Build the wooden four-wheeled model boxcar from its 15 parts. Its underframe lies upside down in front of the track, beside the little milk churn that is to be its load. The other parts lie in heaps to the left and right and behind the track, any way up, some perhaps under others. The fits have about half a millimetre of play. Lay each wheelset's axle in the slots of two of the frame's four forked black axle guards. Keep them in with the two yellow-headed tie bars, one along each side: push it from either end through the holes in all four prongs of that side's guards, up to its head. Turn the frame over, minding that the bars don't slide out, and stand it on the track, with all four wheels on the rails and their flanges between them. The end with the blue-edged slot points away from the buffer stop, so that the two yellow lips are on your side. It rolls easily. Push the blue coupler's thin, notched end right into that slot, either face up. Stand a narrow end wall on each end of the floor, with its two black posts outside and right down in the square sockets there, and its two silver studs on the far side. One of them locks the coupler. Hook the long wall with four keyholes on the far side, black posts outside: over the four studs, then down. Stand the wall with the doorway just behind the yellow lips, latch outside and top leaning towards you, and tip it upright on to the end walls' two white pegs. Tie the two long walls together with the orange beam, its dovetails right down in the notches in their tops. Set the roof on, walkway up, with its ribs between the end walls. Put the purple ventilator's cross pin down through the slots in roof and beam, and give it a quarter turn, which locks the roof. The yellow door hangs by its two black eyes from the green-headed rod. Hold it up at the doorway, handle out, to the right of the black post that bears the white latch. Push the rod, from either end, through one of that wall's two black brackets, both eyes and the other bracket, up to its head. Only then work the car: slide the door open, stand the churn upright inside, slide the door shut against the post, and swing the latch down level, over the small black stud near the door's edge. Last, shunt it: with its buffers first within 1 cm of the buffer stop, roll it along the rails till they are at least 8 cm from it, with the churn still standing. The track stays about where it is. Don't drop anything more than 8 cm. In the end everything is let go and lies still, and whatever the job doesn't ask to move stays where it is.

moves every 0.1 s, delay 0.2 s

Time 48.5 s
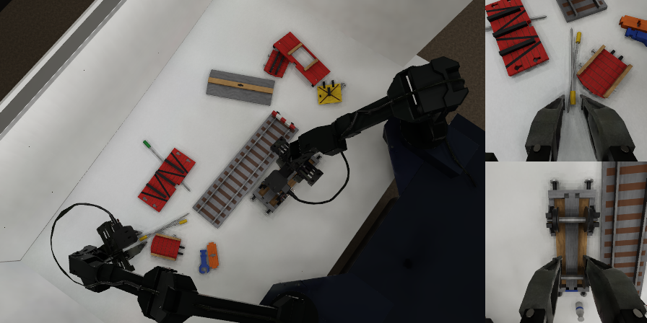C578 R530809308486598487426499567032 L427819261553579529549499413012

L499500499500500500493
L500500500500500500493
L500500500500500500493
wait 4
L500485500
L500471500
L500458500500499500493
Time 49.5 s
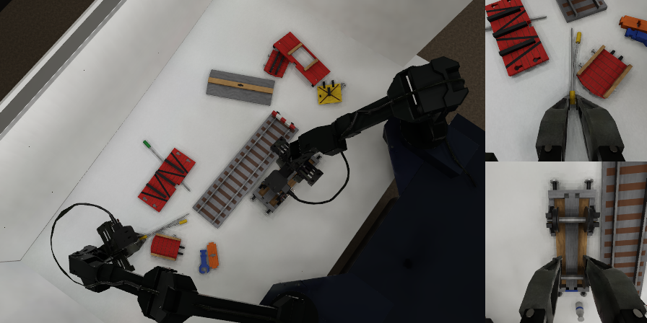C578 R530809308486598487426499567032 L427819261554579529549499413008

L501451500499497499493
L516461500497494497493
L530472499496492496493
L534481499496492497493
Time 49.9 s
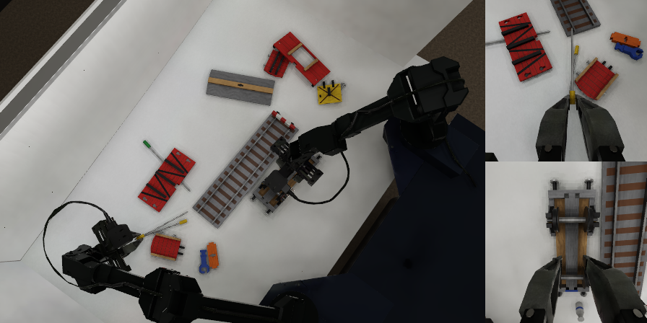C578 R530809308486598487426499567032 L428807261555578529551497414008

L537489501496493497493
L539494501496494497493
L540498501497495497493
L540501502497495498493
